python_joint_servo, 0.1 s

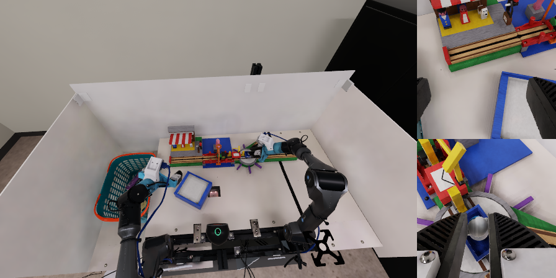R joints -12 106 -69 57 53 -103, 429 -199 94, 40 61 -69, 85 -53 1, 18. L joints 10 52 -44 -33 47 46, 276 247 211, 71 -28 -65, -35 -94 1, 90. Camera -68 77 866, 62 -3 -79, -7 -100 -1
right.servo_j([-0.206, 1.846, -1.200, 1.003, 0.924, -1.791])
right.gripper.move(0.018)
left.servo_j([0.168, 0.900, -0.768, -0.583, 0.825, 0.804])
left.gripper.move(0.090)

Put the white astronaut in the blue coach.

right.servo_j([-0.209, 1.866, -1.190, 1.033, 0.920, -1.828])
right.gripper.move(0.005)
